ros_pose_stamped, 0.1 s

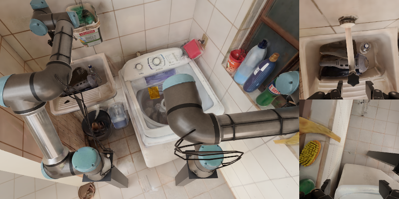R 152 -616 228, 0 0 -100, -51 86 0, 88. L 676 527 190, 0 0 -100, 23 -97 0, 45. Camera -189 -21 962, 52 1 -85, -2 -100 -2
right_pose: {position: {x: 0.1520, y: -0.6163, z: 0.2279}, orientation: {x: 0.262, y: -0.965, z: 0.002, w: 0.001}}
right_gripper: {position: 0.0875}
left_pose: {position: {x: 0.6762, y: 0.5272, z: 0.1904}, orientation: {x: -0.993, y: -0.114, z: -0.001, w: 0.000}}
left_gripper: {position: 0.0451}

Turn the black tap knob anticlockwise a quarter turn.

right_pose: {position: {x: 0.1518, y: -0.6163, z: 0.2279}, orientation: {x: 0.262, y: -0.965, z: 0.001, w: 0.000}}
right_gripper: {position: 0.0876}
left_pose: {position: {x: 0.6774, y: 0.5255, z: 0.1904}, orientation: {x: -0.994, y: -0.113, z: 0.000, w: 0.000}}
left_gripper: {position: 0.0455}
